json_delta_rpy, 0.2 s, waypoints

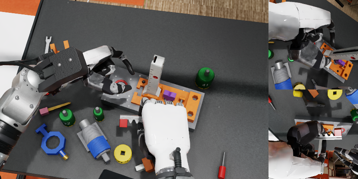R 308 -13 137, 39 37 -84, 90 7 44, 12, tips 10 89 181, 0 117 180, -11 82 116, -28 85 117, -46 87 119. L 389 19 138, -10 -85 -51, -98 1 17, 32, tips 6 -79 184, -4 -128 181, -16 -84 118, -33 -83 117, -51 -87 118. Camera 93 -33 765, 40 6 -91, 14 -99 0

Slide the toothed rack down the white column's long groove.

{"right": {"position": {"x": 0.5, "y": -1.9, "z": 1.4}, "rotation": {"roll": 0.5, "pitch": -0.3, "yaw": -0.1}, "grip": 0.00, "thumb": {"thumb_x": 0.0, "thumb_y": -0.2, "thumb_z": 0.1}, "index": {"index_x": 0.0, "index_y": 0.1, "index_z": 0.0}}, "left": {"position": {"x": -15.7, "y": 10.2, "z": 8.0}, "rotation": {"roll": -7.2, "pitch": 7.0, "yaw": 6.2}, "grip": 0.30, "thumb": {"thumb_x": 0.0, "thumb_y": -0.8, "thumb_z": -0.2}, "index": {"index_x": 0.0, "index_y": 0.5, "index_z": -0.1}, "middle": {"middle_x": 0.0, "middle_y": 0.0, "middle_z": -0.1}}}
